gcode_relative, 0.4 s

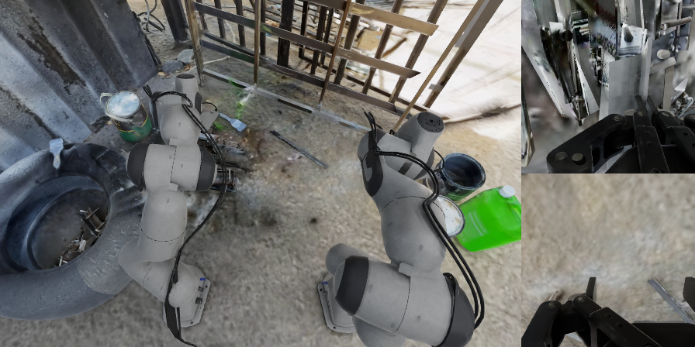R 384 -413 278, 14 2 -99, -17 99 0, 84. L 556 333 123, -35 10 -93, -92 17 36, 5. Camera -115 -15 1190, 46 3 -89, 3 -100 -2

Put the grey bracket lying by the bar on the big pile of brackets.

T1 G91 G1 X0.0 Y0.0 Z0.0 A0.0 B0.0 C0.0 S84.4
T2 G91 G1 X0.3 Y-1.1 Z-21.8 A0.0 B-0.2 C-0.4 S0.0
